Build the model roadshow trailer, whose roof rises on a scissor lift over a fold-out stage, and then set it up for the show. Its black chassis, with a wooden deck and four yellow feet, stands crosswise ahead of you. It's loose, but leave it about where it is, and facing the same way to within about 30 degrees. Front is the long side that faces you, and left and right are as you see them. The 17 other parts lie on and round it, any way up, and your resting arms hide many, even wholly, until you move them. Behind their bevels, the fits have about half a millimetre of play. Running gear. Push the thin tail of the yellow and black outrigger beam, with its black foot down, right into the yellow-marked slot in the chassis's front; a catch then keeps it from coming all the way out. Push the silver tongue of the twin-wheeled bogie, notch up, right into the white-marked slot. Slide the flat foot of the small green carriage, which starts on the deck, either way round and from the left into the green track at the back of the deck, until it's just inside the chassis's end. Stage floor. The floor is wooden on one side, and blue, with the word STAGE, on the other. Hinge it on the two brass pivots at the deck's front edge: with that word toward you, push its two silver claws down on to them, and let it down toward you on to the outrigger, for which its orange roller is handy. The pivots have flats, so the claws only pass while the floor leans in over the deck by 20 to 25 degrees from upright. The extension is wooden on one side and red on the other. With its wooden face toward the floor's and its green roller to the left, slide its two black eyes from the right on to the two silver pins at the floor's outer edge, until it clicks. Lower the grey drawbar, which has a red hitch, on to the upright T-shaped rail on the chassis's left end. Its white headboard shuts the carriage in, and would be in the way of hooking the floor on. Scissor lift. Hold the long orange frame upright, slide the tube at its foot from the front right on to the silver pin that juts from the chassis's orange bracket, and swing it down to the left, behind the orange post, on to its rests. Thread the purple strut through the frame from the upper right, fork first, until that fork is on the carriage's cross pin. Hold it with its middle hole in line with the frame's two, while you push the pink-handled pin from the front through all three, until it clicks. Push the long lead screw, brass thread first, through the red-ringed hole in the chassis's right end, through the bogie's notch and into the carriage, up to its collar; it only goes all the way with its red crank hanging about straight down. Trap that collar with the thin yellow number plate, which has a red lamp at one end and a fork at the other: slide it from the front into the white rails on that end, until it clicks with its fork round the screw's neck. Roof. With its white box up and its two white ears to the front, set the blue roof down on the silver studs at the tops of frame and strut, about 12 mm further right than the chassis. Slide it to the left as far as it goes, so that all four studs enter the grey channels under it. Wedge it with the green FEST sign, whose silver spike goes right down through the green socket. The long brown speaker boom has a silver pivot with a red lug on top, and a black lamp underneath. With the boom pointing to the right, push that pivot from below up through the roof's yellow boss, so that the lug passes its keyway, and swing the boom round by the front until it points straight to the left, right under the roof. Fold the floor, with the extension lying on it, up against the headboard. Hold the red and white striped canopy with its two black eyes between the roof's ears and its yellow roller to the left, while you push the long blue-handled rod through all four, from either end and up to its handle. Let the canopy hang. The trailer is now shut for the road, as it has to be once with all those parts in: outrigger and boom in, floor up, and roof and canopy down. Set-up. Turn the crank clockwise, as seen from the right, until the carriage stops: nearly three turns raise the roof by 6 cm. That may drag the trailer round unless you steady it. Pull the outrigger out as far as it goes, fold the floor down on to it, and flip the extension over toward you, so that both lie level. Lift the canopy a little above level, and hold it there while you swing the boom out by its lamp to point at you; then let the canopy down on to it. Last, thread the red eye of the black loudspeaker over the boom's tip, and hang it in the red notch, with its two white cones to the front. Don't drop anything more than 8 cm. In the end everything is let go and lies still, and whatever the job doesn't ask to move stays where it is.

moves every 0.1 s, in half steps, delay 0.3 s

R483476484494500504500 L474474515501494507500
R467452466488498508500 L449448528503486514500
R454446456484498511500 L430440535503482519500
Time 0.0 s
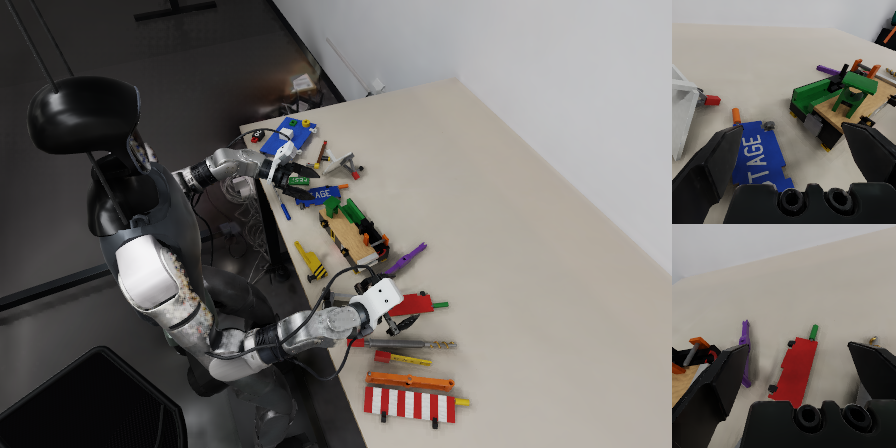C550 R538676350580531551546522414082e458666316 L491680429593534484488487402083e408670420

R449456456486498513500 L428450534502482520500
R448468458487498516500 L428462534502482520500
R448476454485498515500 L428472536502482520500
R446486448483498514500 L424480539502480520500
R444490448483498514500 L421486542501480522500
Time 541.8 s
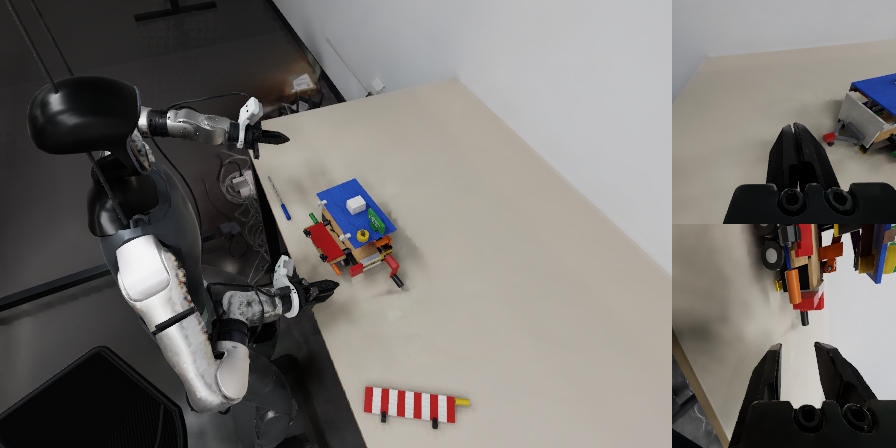C550 R501686362581535547537407507025e460655302 L475657447593530519520501402000e386638436

R494496519496492489500 L498504499
R500496520498492490500
R503500519497492492500
R504500517495492491500
R501498518497492492500
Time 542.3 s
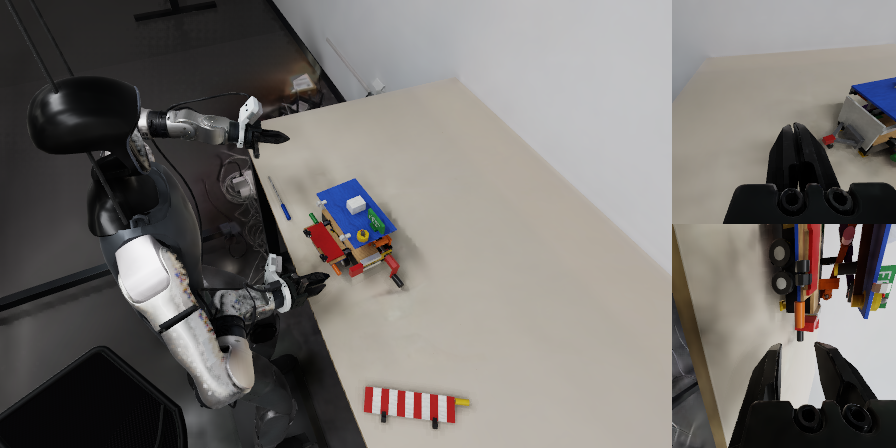C550 R499686366579532552530406513025e462656304 L474657447593531519520501402000e386639436

R501498513498496495500
R501496507
R502494505
R504494502
R504494502
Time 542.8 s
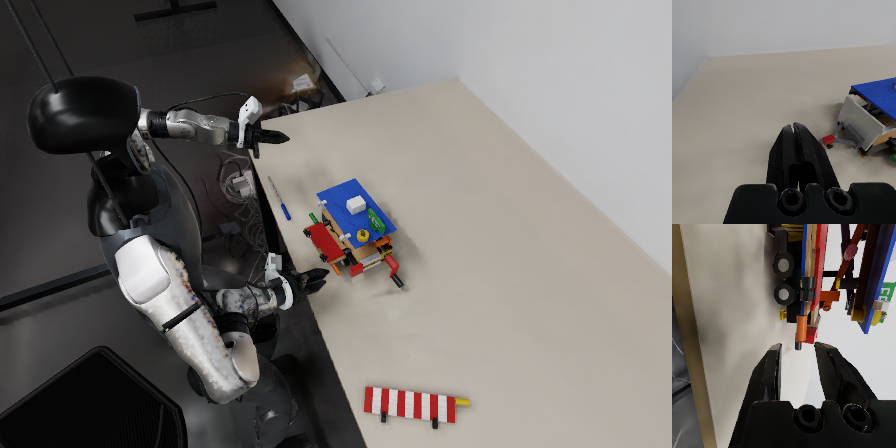C550 R498687368578532554528405516025e463656306 L474657447593531519520501402000e386639436

R503492503
R501494503
R501496503
hold
hold
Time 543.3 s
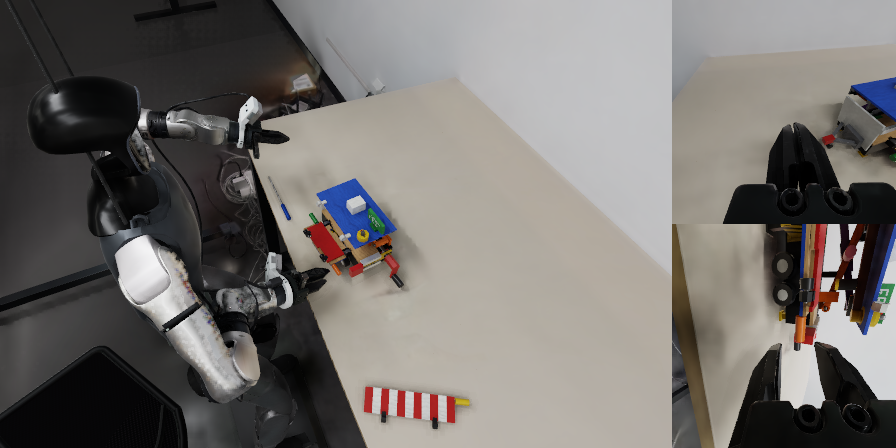C550 R499686368578531554526405516025e463657306 L474657447593531519520501402000e386639436

hold
R512502507
R520502513501500498500
R526504516
R523508512
R515506506
R511506505
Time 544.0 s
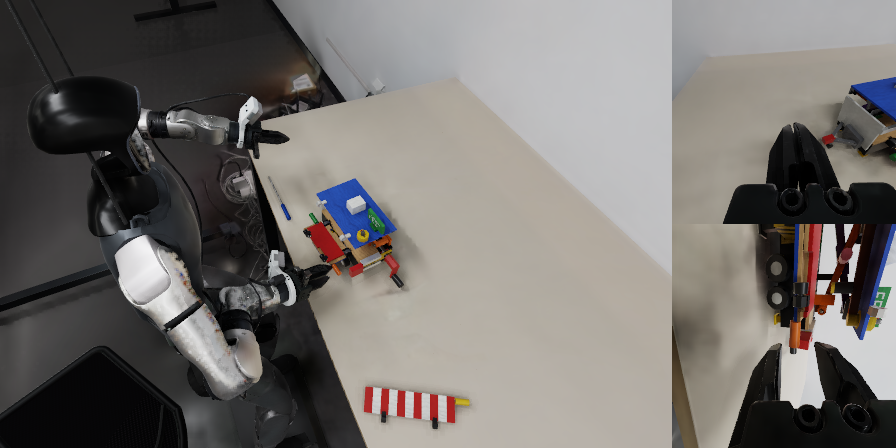C550 R501686371578529555525404516025e464657307 L474657447593531519520501402000e386639436

R513506506
R517506507
R517506507
R515506506
R509504504
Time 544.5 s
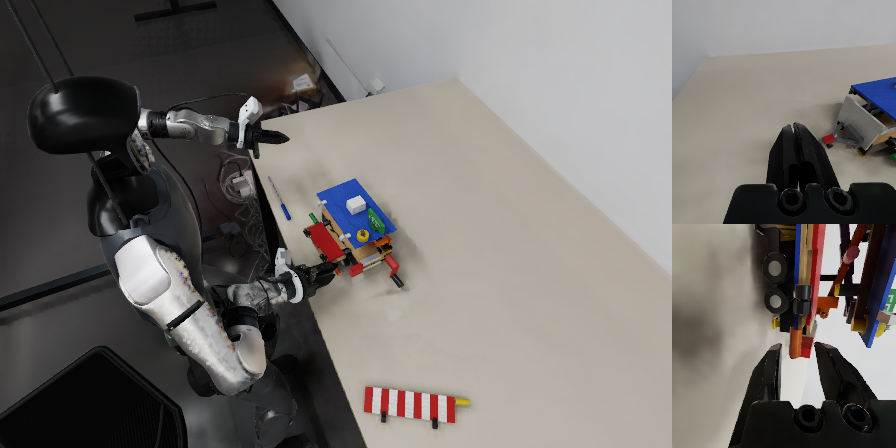C550 R504687372578529555525404516025e465657309 L474657447593531519520501402000e386639436

R506502501
R504500500
R504500500
hold
hold
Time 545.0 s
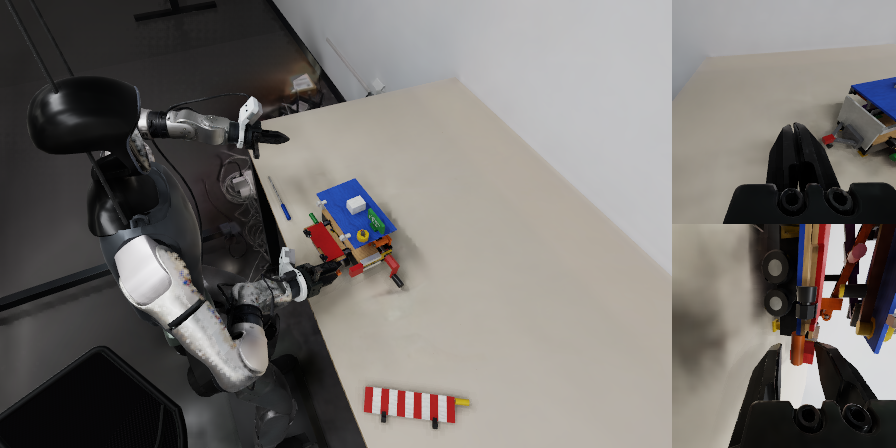C550 R505688373578530555525404516025e466657310 L474657447593531519520501402000e386639436

R503500499500502500474
R502500501500502500474
R500500500500502500486
R500500500500500500490
R500500500501500498490
R500500500500500500490
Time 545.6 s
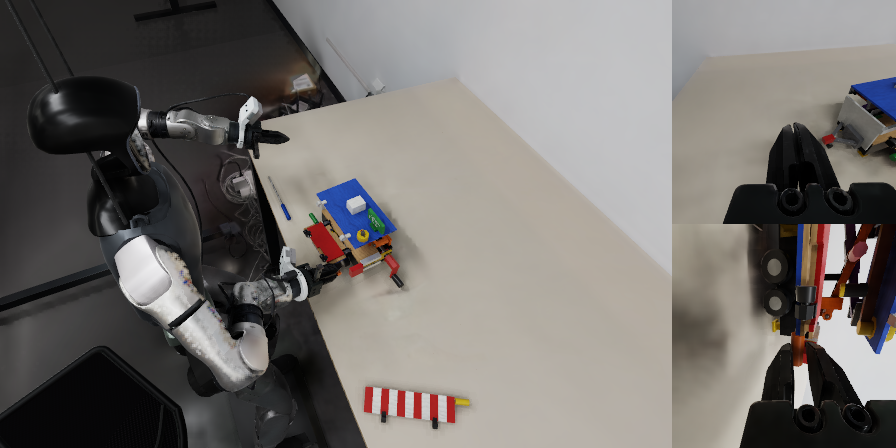C550 R506688373579530554526405516010e466658310 L474657447593531519520501402000e386639436

R504482500506500487490
R506466502513500475490
R513452506520500465490
R518446508522500459490
R529446515523500458490
R536446518523502458490
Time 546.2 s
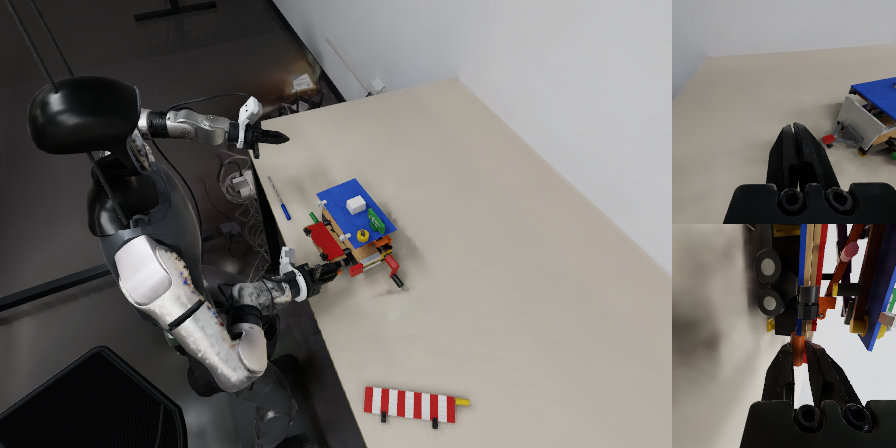C550 R506685373581518555515402510010e465659311 L474657447593531519520501402000e386639436

R530472517515500470490
R521486511512500477490
R516492509510500482490
R515494506508500486490
R515496506506500487490
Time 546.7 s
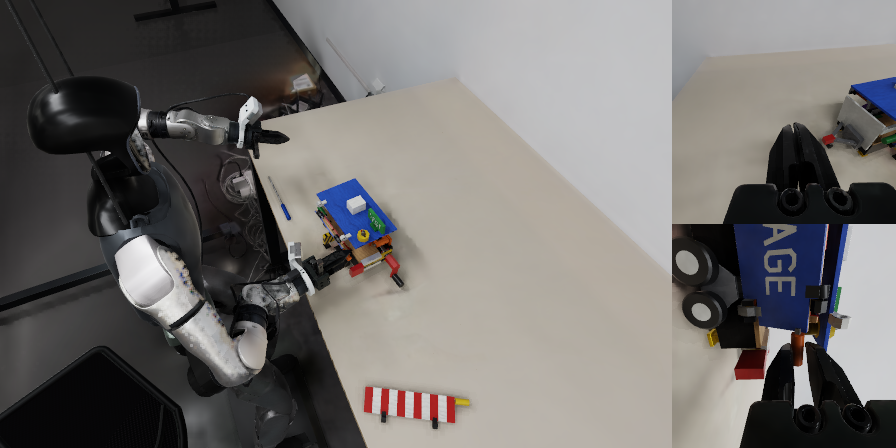C550 R512676377583490555491401496010e463662314 L474657447593531519520501402000e386639436

R514498508506500487490
R514498508507500488490
R509500504506500492490
R504500502
hold
